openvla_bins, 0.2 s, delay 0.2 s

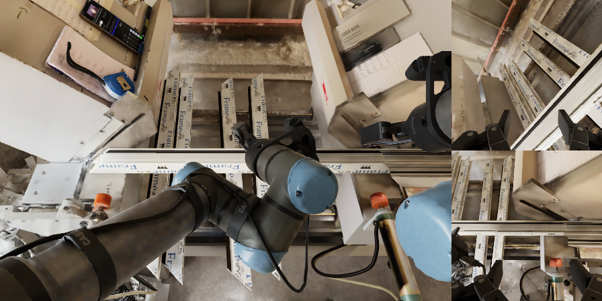R 297 -15 591, -4 16 99, 100 -1 5, 87. L 43 -16 765, -27 -23 94, 52 78 34, 64. Camera 975, 2 -60 -80

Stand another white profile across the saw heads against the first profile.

128 128 128 128 128 128 255 130 121 134 121 131 117 189
